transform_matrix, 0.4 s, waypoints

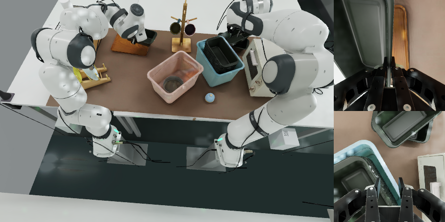R 603 -379 264, 23 -10 -97, -6 -99 9, 38. L 640 280 146, 39 24 -89, -91 27 -32, 9. Camera -272 -10 951, 41 3 -91, 8 -100 1
right matrix: 0.972 -0.064 0.228 0.603 -0.041 -0.994 -0.103 -0.379 0.233 0.091 -0.968 0.264; gripper: 0.038
left matrix: -0.162 -0.907 0.388 0.640 -0.931 0.270 0.244 0.280 -0.326 -0.322 -0.889 0.146; gripper: 0.009

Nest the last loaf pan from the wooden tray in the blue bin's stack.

right matrix: 0.917 -0.373 0.141 0.653 -0.377 -0.926 -0.004 -0.427 0.132 -0.049 -0.990 0.259; gripper: 0.044
left matrix: -0.249 -0.879 0.408 0.573 -0.913 0.353 0.204 0.233 -0.323 -0.321 -0.890 0.196; gripper: 0.000
